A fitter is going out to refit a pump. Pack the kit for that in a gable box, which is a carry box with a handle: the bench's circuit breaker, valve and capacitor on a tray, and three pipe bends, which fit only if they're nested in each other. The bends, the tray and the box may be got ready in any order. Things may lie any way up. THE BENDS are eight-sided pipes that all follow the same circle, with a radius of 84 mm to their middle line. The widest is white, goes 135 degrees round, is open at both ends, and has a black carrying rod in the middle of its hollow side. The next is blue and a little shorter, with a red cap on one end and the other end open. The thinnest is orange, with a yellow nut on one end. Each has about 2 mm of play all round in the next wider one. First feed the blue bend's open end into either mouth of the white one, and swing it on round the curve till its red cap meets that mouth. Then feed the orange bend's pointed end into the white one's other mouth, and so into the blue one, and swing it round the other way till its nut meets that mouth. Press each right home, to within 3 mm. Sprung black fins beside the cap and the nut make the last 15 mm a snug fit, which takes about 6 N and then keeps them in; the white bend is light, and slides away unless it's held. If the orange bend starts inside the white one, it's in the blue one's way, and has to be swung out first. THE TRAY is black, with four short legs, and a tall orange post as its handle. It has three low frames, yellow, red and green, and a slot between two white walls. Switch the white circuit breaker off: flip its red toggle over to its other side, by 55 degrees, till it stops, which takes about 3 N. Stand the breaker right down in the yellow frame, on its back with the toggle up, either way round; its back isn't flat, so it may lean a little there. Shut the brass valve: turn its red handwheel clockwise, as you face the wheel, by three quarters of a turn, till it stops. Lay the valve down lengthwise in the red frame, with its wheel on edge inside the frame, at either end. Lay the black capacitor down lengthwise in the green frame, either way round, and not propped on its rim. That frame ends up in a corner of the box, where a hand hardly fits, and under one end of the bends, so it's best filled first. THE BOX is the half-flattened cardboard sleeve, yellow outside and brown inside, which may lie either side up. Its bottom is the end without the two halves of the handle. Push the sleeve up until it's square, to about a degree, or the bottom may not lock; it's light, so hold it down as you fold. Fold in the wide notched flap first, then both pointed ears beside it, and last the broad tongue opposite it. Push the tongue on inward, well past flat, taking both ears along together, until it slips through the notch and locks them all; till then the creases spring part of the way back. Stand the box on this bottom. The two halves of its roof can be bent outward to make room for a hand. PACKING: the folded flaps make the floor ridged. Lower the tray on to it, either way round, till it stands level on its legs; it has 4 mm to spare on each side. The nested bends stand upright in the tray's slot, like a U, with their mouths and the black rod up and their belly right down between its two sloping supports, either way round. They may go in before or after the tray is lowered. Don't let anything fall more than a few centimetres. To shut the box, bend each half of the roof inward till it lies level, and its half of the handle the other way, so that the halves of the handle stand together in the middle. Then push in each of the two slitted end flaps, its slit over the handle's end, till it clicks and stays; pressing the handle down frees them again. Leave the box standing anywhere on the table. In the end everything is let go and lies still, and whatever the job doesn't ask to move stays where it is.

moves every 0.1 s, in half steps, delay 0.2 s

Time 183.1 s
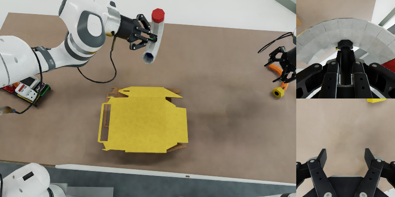C565 R635710377470595503532513406074e611610269 L511677397580558515524446581017e396614292

R572534500498484480500
R578534498498482476500
R584534498498482474500
R584534496496482476500
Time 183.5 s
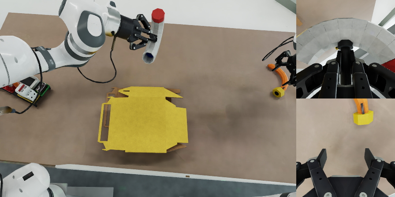C565 R645714375479598500539508408074e611611271 L510677397580558515524446581017e396614292

R576534496496484480500
R566532497497484482500
R548526502499488486500
R540522505499490488500
